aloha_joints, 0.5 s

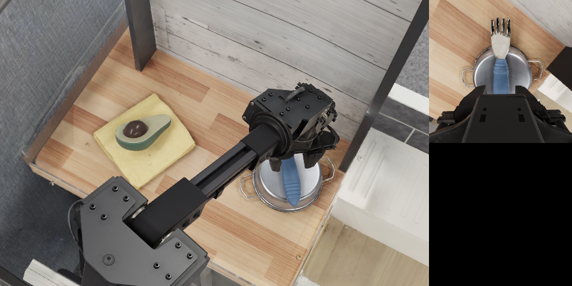R joints -13 19 6 3 66 -52, 347 -83 79, -1 0 -100, 57 -82 0, 33. Camera 31 -142 843, 35 19 -92, 48 -88 0
[-0.227, 0.334, 0.106, 0.046, 1.147, -0.899, 0.64]

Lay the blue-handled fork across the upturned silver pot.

[-0.231, 0.238, 0.094, 0.041, 1.248, -0.895, 0.66]
